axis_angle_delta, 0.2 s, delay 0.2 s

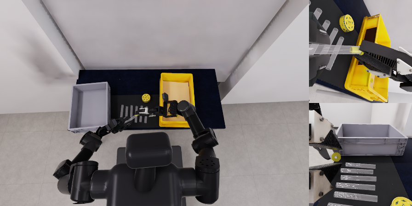R 460 78 159, 10 84 -54, 5 -55 -84, 35. L 423 143 122, 54 -74 -40, -84 -54 -12, 19. Camera 21 -29 1385, 39 -1 -92, -1 -100 1

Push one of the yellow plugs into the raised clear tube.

right position: 0.1 -1.2 0.7; rotation: -0.59 0.81 -0.03 0.1; gripper: 3.6
left position: 0.0 0.2 0.1; rotation: -0.04 0.69 0.72 0.7; gripper: 0.7
